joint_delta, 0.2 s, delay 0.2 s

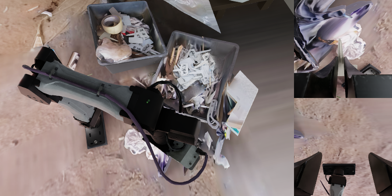R joints -12 86 110 -87 -5 -9, 277 -277 300, 45 0 -89, -2 -100 -2, 87. L joints -32 85 77 -66 5 18, 241 77 166, 20 -23 -95, -78 -63 -1, 10. Camera 198 -13 772, 5 36 -93, 97 -22 -3

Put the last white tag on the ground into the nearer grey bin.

L757561597459478488490
